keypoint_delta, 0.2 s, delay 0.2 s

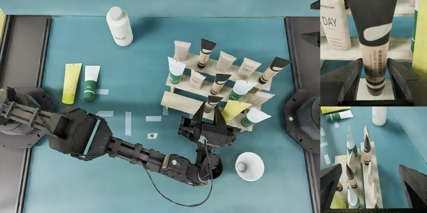R 257 374 258, -79 50 35, 41 0 91, 62. L 124 672 188, 22 23 95, 97 2 -23, 27. Camera 778, -3 96 27, 100 3 0

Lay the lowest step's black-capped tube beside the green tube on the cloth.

R500500500500500500500500500 L499490496487501502517502496
